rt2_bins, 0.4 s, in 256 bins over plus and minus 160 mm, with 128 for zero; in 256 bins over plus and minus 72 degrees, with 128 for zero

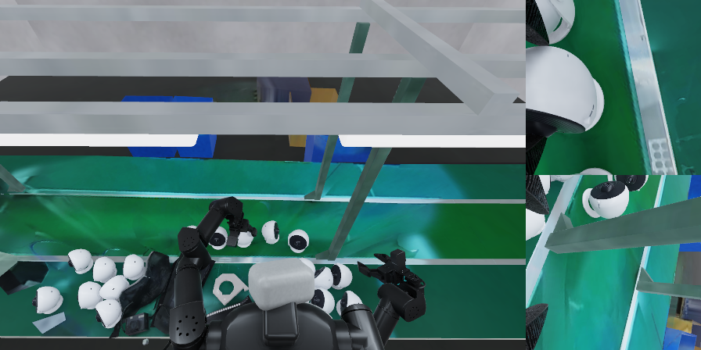R 379 -441 221, 75 32 -58, 38 -93 -2, 92. L 571 129 98, 14 -14 -98, 23 97 -10, 89. Camera -123 45 1314, 69 -1 -73, -1 -100 1

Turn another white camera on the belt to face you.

0 128 128 128 128 128 128 0 128 129 128 128 128 130 70
